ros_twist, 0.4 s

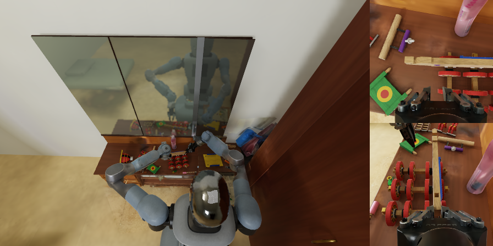R 597 97 86, -10 62 -77, 98 17 1, 14. L 507 263 112, 26 5 -97, 18 -98 -1, 24. Camera -124 76 1340, 66 2 -75, 3 -100 0

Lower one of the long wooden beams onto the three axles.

right_twist: {linear: {x: -0.003, y: -0.002, z: -0.009}, angular: {x: 0.00, y: 0.00, z: 0.00}}
right_gripper: {position: 0.000}
left_twist: {linear: {x: 0.000, y: 0.000, z: 0.000}, angular: {x: 0.00, y: 0.00, z: 0.00}}
left_gripper: {position: 0.025}
